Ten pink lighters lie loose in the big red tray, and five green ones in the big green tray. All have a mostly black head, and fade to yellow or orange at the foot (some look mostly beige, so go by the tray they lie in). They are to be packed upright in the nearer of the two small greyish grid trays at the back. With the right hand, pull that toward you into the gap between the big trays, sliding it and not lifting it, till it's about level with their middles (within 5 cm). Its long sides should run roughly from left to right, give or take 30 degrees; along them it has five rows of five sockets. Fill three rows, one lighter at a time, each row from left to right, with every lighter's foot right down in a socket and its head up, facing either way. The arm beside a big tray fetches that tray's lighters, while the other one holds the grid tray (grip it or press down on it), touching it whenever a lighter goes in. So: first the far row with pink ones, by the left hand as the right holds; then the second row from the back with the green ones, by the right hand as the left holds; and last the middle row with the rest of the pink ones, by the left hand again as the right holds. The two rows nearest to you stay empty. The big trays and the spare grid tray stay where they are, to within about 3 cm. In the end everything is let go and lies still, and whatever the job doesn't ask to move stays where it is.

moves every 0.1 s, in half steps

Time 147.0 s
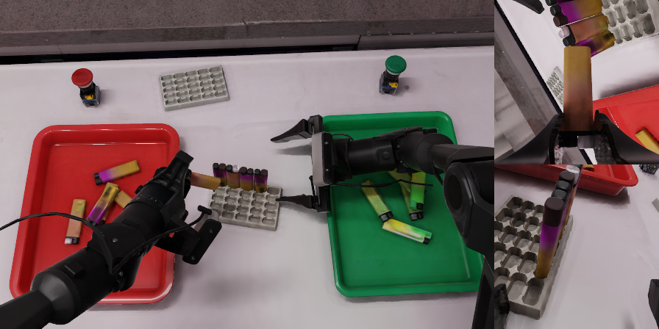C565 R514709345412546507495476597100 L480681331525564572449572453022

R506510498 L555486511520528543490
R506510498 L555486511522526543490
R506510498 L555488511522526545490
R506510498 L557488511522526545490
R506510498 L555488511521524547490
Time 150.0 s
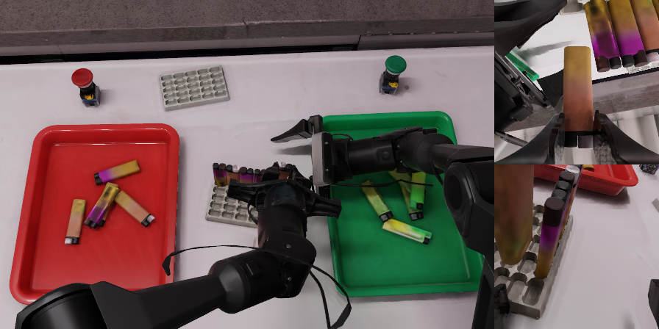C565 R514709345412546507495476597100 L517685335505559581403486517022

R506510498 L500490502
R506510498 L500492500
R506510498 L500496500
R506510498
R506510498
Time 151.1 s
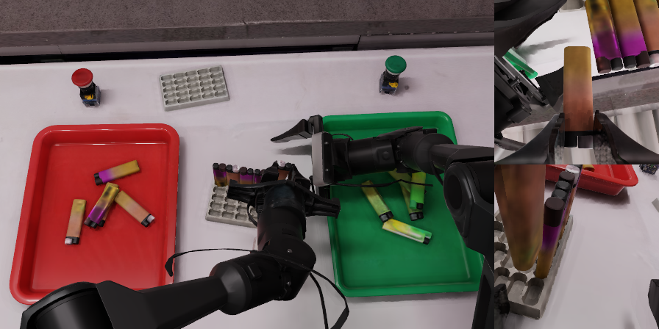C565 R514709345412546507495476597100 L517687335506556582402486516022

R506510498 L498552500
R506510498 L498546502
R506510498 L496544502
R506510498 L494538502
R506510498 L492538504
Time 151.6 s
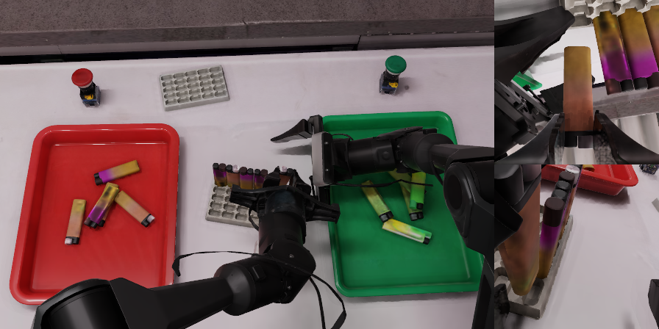C565 R514709345412546507495476597100 L518691336507556582402486517022

R506510498 L490536505
R506510498 L488536507
R506510498 L488532505
R506510498 L488528503
R506510498 L488524501
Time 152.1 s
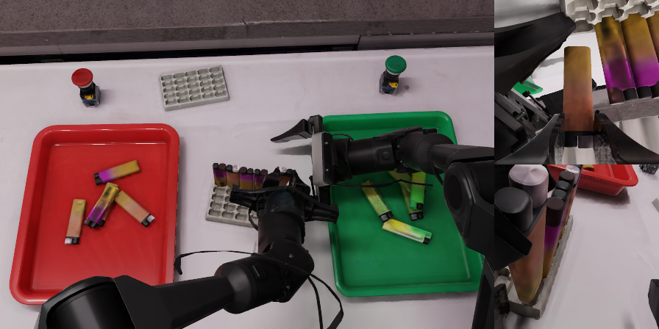C565 R514709345412546507495476597100 L518693336507556582403487518022

R506510498 L488524501
R506510498 L488524501496498502490
R506510498 L488524501496498502490
R506510498 L490520501
R506510498 L494510502
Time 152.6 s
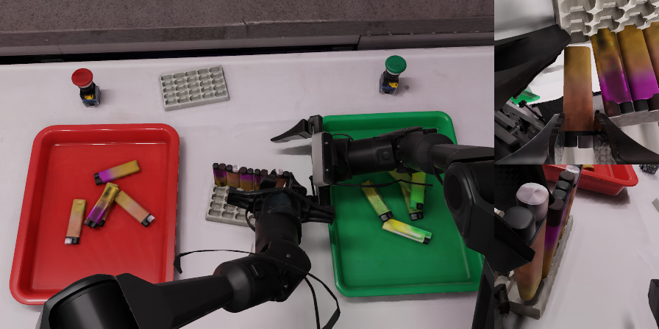C565 R514709345412546507495476597100 L517696336507558581403486518022

R506510498 L498504500
R506510498
R506510498
R506510498
R506510498
R506510498 L498504500
R506510498 L496506502
R506510498 L498508502
R506510498 L498508502
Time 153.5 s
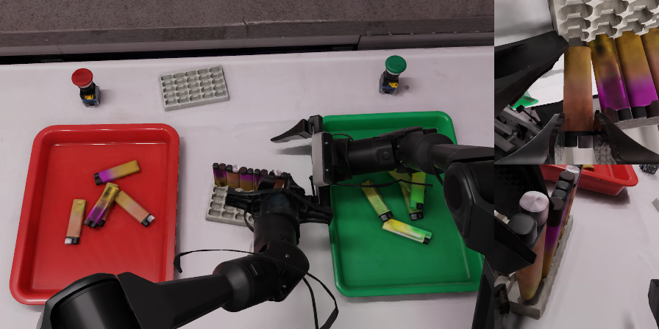C565 R514709345412546507495476597100 L516697336506558581403486517022

R506510498 L500508502
R506510498 L500508502
R506510498 L502508500
R506510498 L506506500
R506510498 L508506498
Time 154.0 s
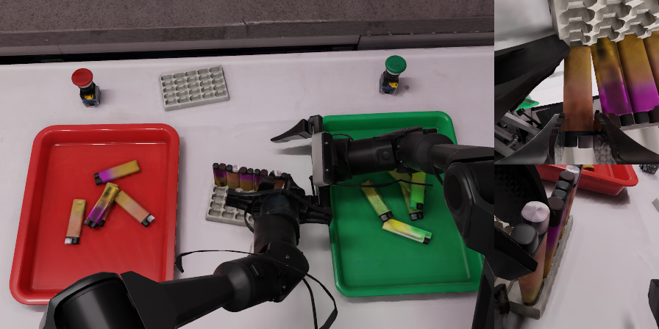C565 R514709345412546507495476597100 L517698337507558582403486518022

R506510498 L512504497
R506510498 L510504499
R506510498 L510500499
R506510498 L508496498
R506510498 L506496498
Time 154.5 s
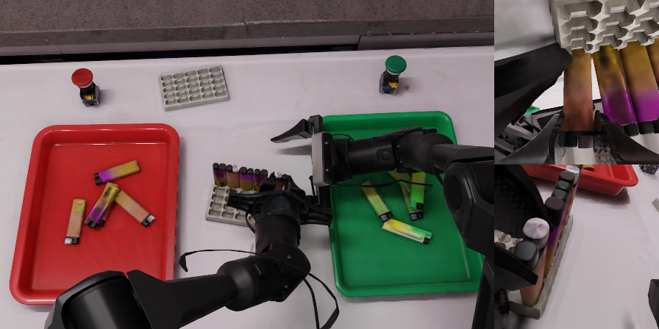C565 R514709345412546507495476597100 L517700337506558581403485517022

R506510498 L504498498
R506510498 L502500498
R506510498 L500502498
R506510498 L498504500
R506510498 L498502500
R506510498 L498500502
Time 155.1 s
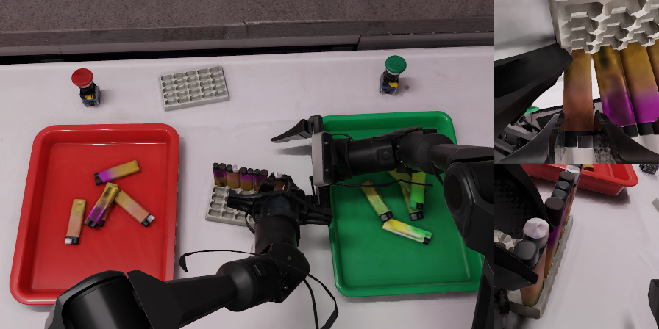C565 R514709345412546507495476597100 L517700337506558581402486517022

R506510498
R506510498
R506510498
R506510498
R506510498
R506510498
R506510498
R506510498
R506510498
R506510498
R506510498
R506510498
R506510498
R506510498 L500500500500500500514
R506510498 L500500500500500500509
R506510498 L500500500500500500505
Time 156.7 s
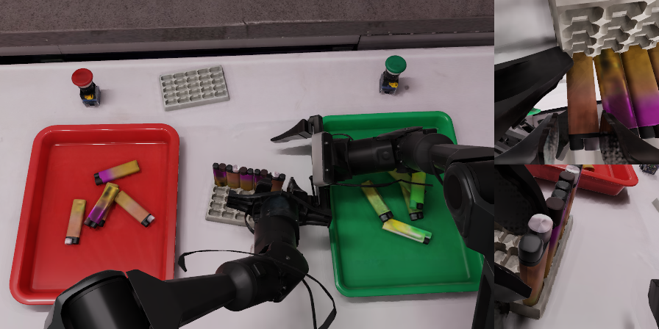C565 R514709345412546507495476597100 L517700337507558581403486518031

R506510498 L498496500
R506510498 L498496500
R506510498
R506510498 L496488492
R506510498 L493478482
R506510498 L492468472
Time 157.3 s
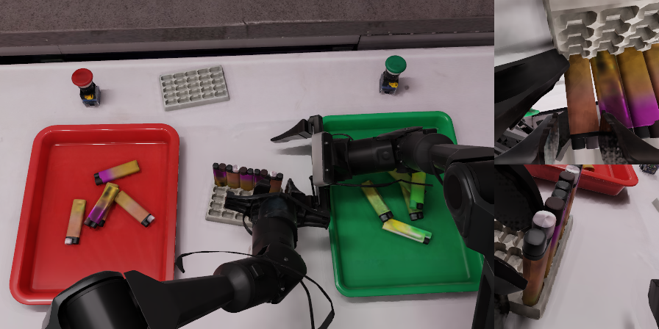C565 R514709345412546507495476597100 L516700336507558581403486518030

R506510498 L494460464
R506498498 L495458452
R506486498 L493458446
R506474498 L490464457492486494500
R506462498 L486468471485476487500
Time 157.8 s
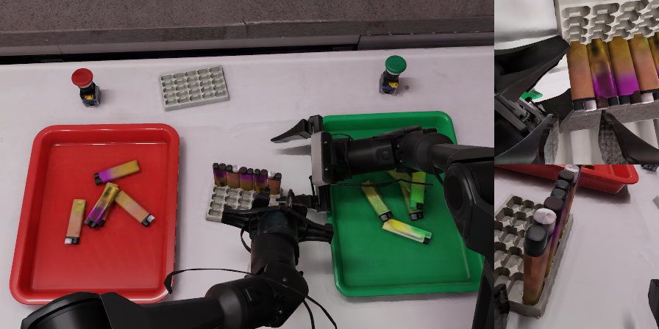C565 R514709345413548507495477597100 L515692328505559580402489515030

R512448497500502502500 L481476487479468483500
R516432497496506506500 L482480495475466479500
R528416492494520506500 L482484503475466477500
R543406490494534504500 L479488509473464477500
R551414487492542500500 L477490511473464477500
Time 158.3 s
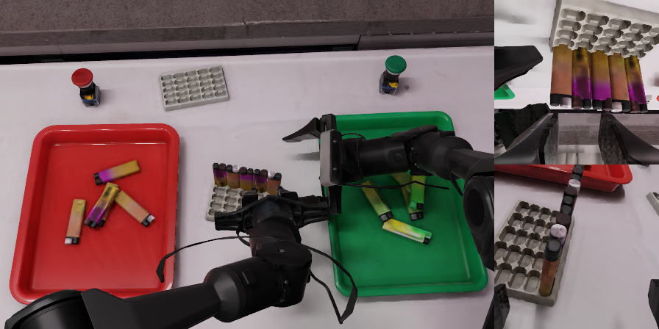C565 R518703343415552511499478598100 L511689327496570571400501494030

R553426487490548499500 L477490513473466477500
R555438483488550501500 L479492513473468475500
R557446481488552501500 L481492515473470473500
R559454477488552503500 L481492517474470471500
R559460475488552503500 L483492519474470469500
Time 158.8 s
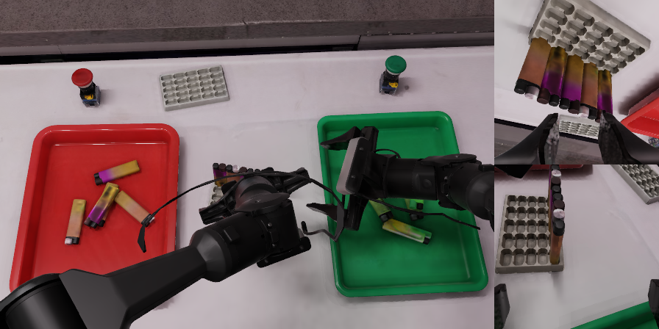C565 R530696337426560531526483595100 L504688330490582556406511466030

R562470473488552505500 L483494521474470469500
R562476471488552505500 L485494521474472467500
R564482471488554505500 L487494523476472465500
R564486469488554505500 L487496523476472465500
R564492469488554505500 L489496525476472463500
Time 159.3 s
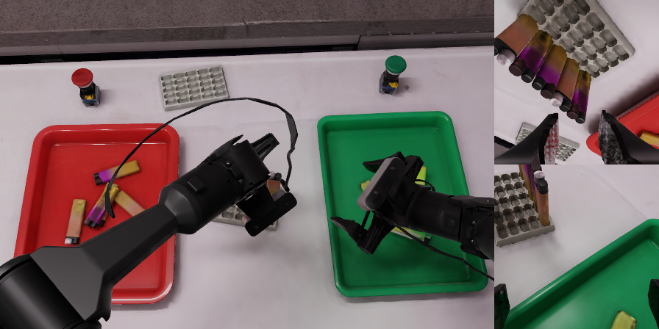C565 R543695328443566549557489581100 L495688335493593536422517440030

R564496469490554505500 L491496526476472463500
R564502471490552505500 L493498528478472461500
R564506473488554505500 L493502528478472459500
R561512475488552505500 L495506528478472459500
R559516477486554505500 L496506530478472457500
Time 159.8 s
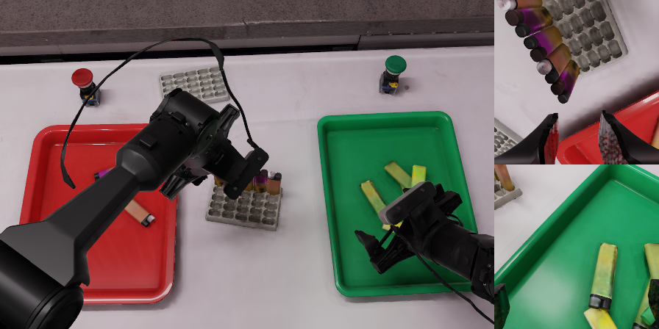C565 R554697321460571559578492562100 L488688339503598520439518423030

R551526485482550505500 L500504530478474455500
R544534492478548505500 L500504530478474455500
R526524499484532505500 L502502528481474453500
R512514503490520505500 L504502528481472451500
R504506502494510506500 L508502528481472451500
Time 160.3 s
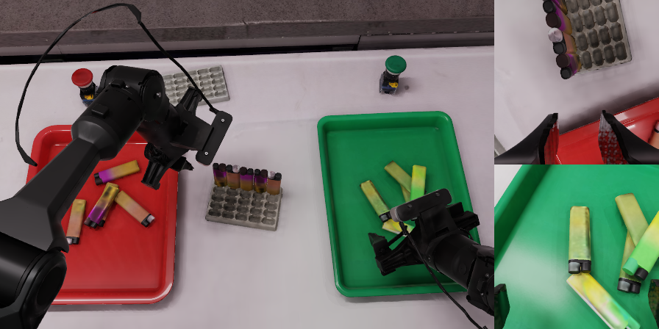C565 R562702319476576560591496542100 L481690343522597507459516410030

R502504504496508506500 L512502529481472449500
R502502504498506506500 L517500527481472449500
R502502504498504504500 L519498525483472447500
R502500504 L523494521488480459500
R500498504 L525494517488480457500
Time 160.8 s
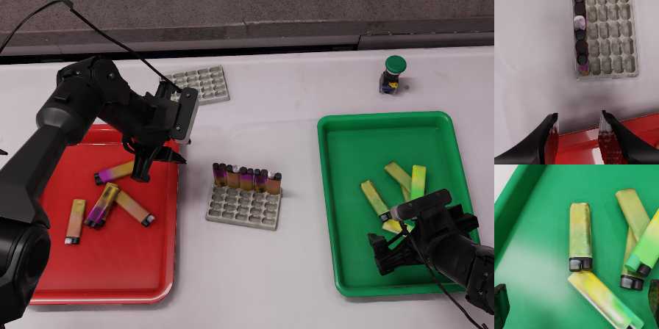C565 R562703319476577559592499540100 L478692346544590499479510403030

R500498504 L527498515484478455500
R500496504 L531500516483478453500
R500496504 L533504516484480457500
R500496504 L535504512486482459500
R500498504 L536496510490486467500
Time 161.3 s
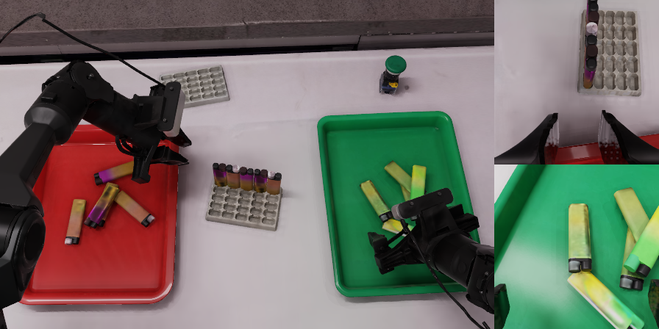C565 R562703319476577559592500539100 L478695347558581496488503401030

L532490510493488474500
L530486510497490478500
L528482507497492480500
L528484507497492480500
L528484507497492482500
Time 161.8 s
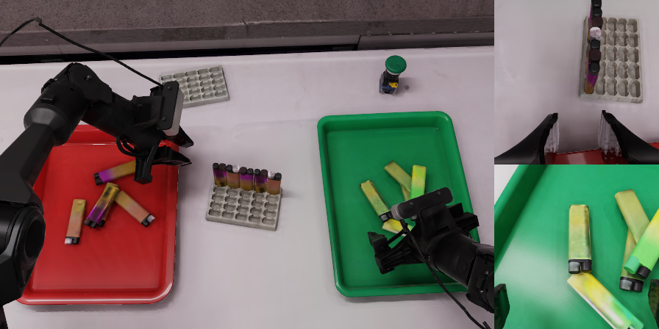C565 R562702319475577559592499540100 L479695347562578495491501400030

L524484507499492484500
L520486505499494486500
L514490505501496490500
L508492504500496494500
L504496504
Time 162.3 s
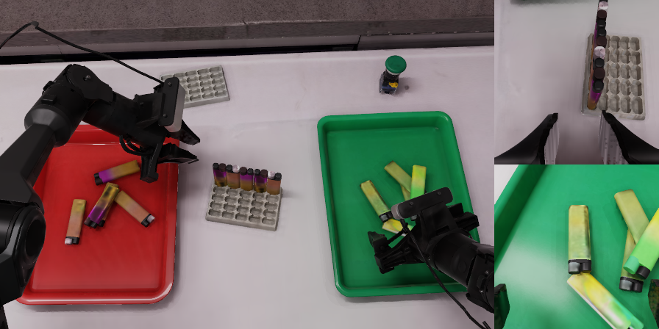C565 R562702319475577559592499539100 L482694348567574496494501400030

hold
hold
hold
R498502502500500500495 L508518502498502500540
R498504506500500502495 L516534501496504498540
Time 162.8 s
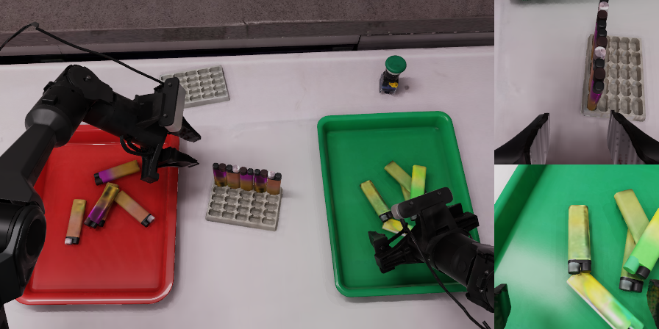C565 R562703319475577559592499539097 L482695348568574496494499400052

R497504510500500502492 L522546499496506498540
R495504512500500502492 L526548501498508498538
R495504512500500502492 L532546500500510496525
R493506510502500502492 L534546500500510496511
R491506510502498502492 L534544498500510496500
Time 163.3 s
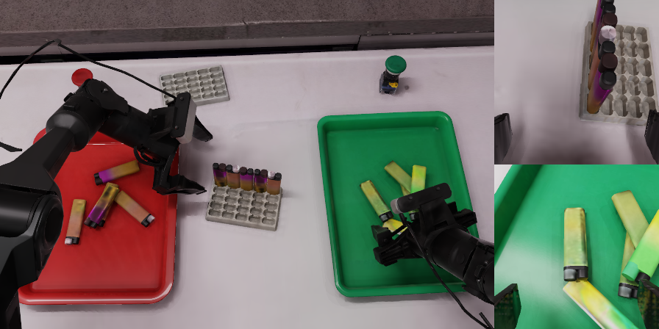C565 R563704321476577559593500538084 L486705347569572491491495400099

R491504510502498502492 L532544498500510496500
R489508513502498502492 L524530499502508496500
R487510517502498502492 L516516501502508498500
R487512519504498500492 L512506501504506498500
R485512519504498500492 L510504501504506498500
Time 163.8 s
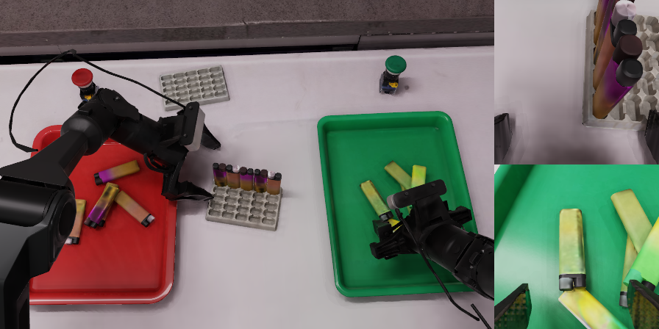C565 R562708324477578558593501537067 L489713347570571488489494401099

R485514519504496500492 L510504499504506500500
R485512517504496500492 L508506498
R485508515504496500492 L508504498
R487506511504496500492 L508504498
R487504511504496502492 L508504496
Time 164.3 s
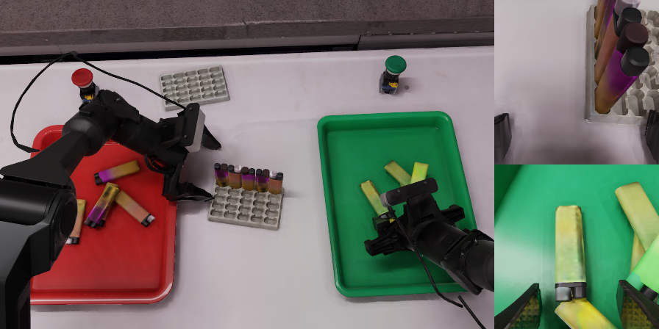C565 R562712326478579557593500536052 L489714347570571488489494401099

R485504511502496502492 L508504496
R485504511502494502492 L510506497
R485500511504494502492 L508506496
R488496507504494502492 L508506496
R488492507506496502493 L508506496
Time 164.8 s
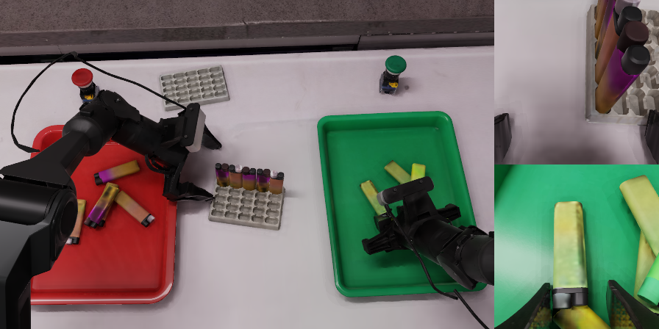C565 R561714327478580555593501537039 L489714347570570488489494401099

R488488505506496502500 L508506496
R488488505506496502500 L506506496502506500500
R488490503506496502500 L506504496502506500500
R488490503506496502500 L506504496
R490490503506496502500 L504504496
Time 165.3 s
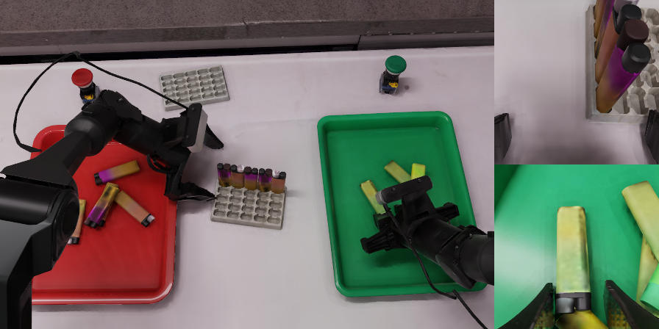C565 R561714327477579556593501537035 L490714347570570488488495401099

R494492502 L502504496
R496494500 L498504496
R498496498 L498504496
L498502498
L498502498
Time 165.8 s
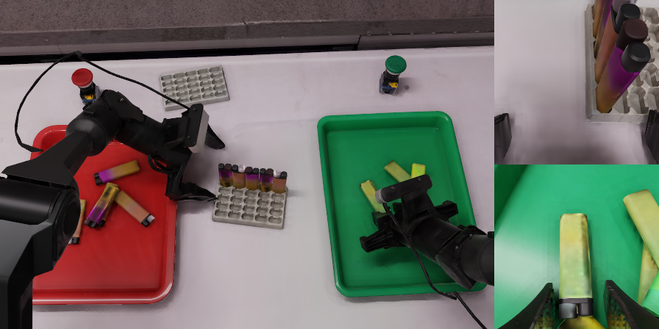C565 R560713328476578558593501538035 L490714347570570488488495401099

L498502498
L498502498
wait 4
L498492498
L498480498
L498468498
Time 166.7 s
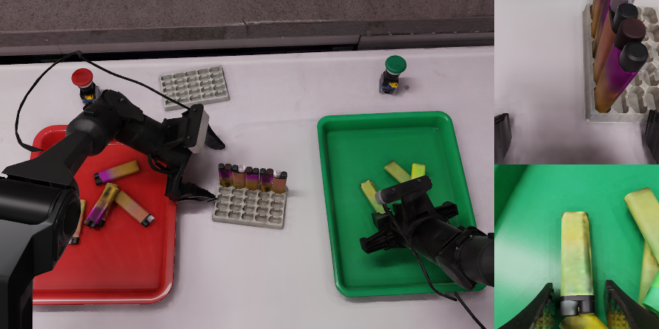C565 R560713328476578557593501538035 L490714347570570487487495401099

L498456500
L500458502
L502460504
L506460506502494498500
L506462508502494496500
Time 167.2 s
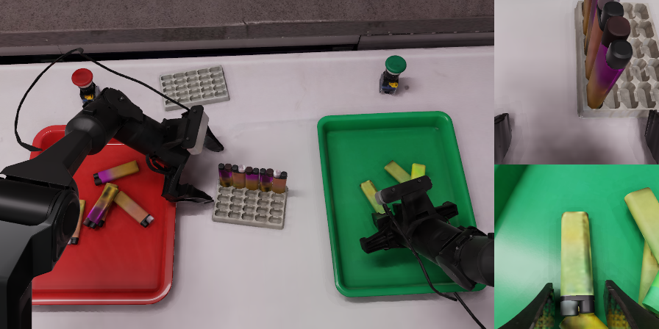C565 R560713328476578557593501538035 L489714346568572485484495401099

L506462508500494496500
L506466506500494496500
L506470506500494496500
L504478504
L504488502
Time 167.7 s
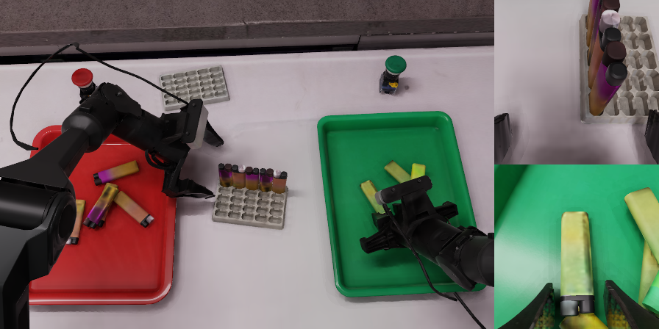C565 R560713328476578557593501538035 L490710347569571487486496401099

L502496502
hold
hold
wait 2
L504502498
L506504496500498500500
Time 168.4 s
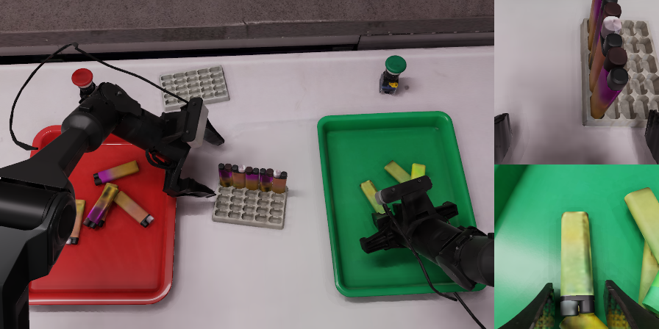C565 R560713328476578557593501538035 L490709347570571488487496401099

L508506496
L508510496500494500500
L508512498500494502500
L508512500502494502500
L506514502502494502500
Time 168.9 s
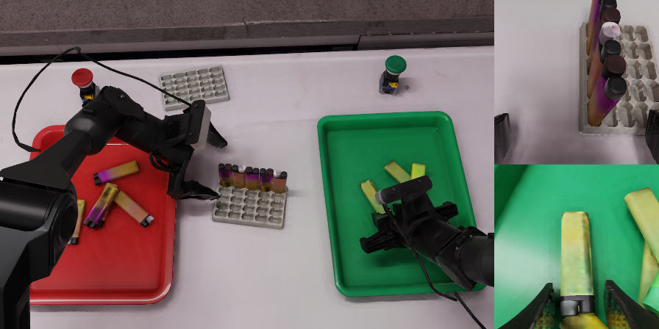C565 R560713328476578557593501538035 L492710346571570488489494401099

L502518504
L500520504
L500522504
L498526504
L498528502
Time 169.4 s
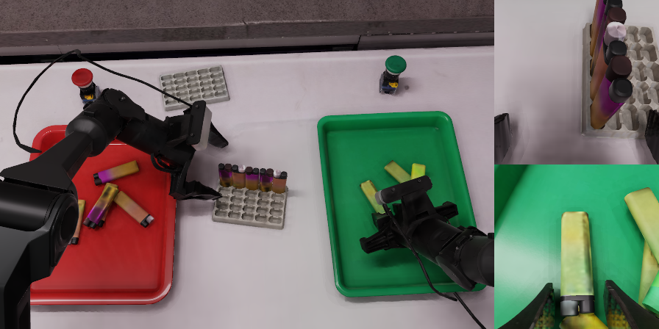C565 R560713328476578557593501538035 L492710346571570489490495401099

L498532502
L498532502
L498528500
L498524500
L498520500
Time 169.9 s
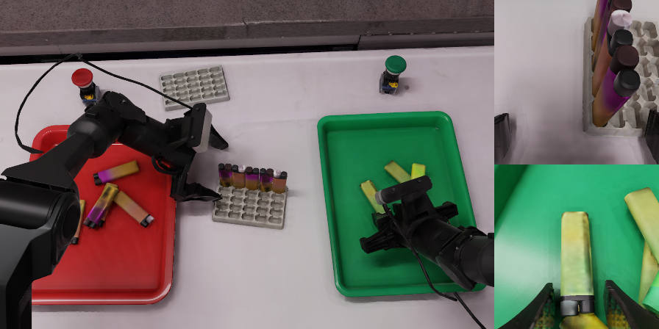C565 R560713328476578557593501538035 L492712347571570490490495401099

L498520500
L498520500
L498520500
L498516500
L498514500
L498512500
L498512500
L500510500
L500510500
L498510500
L500508500
L500508500
L500508500
L500508500
L500508500
L500508500
L500508500
L500508500
L500508500
L500508500
R500500500500500500493 L498508500
